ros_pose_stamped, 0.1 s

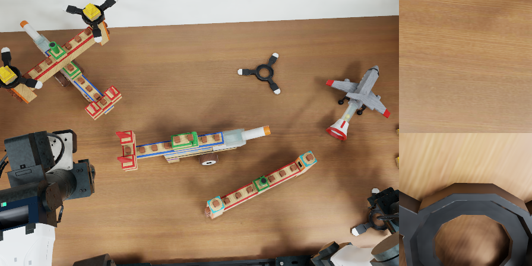R 108 -431 29, 0 2 -100, -93 -38 -1, 82. L 216 282 208, 42 5 -91, 11 -99 0, 55. Camera 30 27 893, 36 -1 -93, -5 -100 -1
right_pose: {position: {x: 0.1076, y: -0.4311, z: 0.0287}, orientation: {x: -0.830, y: 0.557, z: 0.007, w: 0.008}}
right_gripper: {position: 0.0816}
left_pose: {position: {x: 0.2164, y: 0.2820, z: 0.2079}, orientation: {x: -0.975, y: -0.054, z: -0.214, w: 0.012}}
left_gripper: {position: 0.0548}

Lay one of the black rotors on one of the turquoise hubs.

right_pose: {position: {x: 0.1080, y: -0.4308, z: 0.0146}, orientation: {x: -0.831, y: 0.557, z: 0.011, w: 0.006}}
right_gripper: {position: 0.0823}
left_pose: {position: {x: 0.2165, y: 0.2820, z: 0.2080}, orientation: {x: -0.975, y: -0.054, z: -0.214, w: 0.012}}
left_gripper: {position: 0.0556}
